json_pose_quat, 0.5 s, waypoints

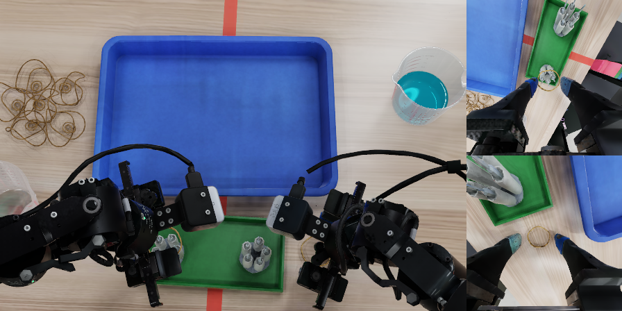R 228 -136 12, 8 27 -96, 95 -30 0, 59. L 209 54 94, 8 -25 -96, -95 -32 0, 40. Camera 53 -39 900, 32 2 -95, 7 -100 0
{"right": {"position": [0.228, -0.136, 0.012], "rotation": [0.084, -0.799, -0.585, -0.112], "gripper": 0.059}, "left": {"position": [0.209, 0.054, 0.094], "rotation": [0.079, 0.805, -0.577, 0.109], "gripper": 0.040}}

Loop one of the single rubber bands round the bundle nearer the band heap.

{"right": {"gripper": 0.060}, "left": {"position": [0.208, 0.054, 0.081], "rotation": [0.080, 0.803, -0.581, 0.107], "gripper": 0.037}}
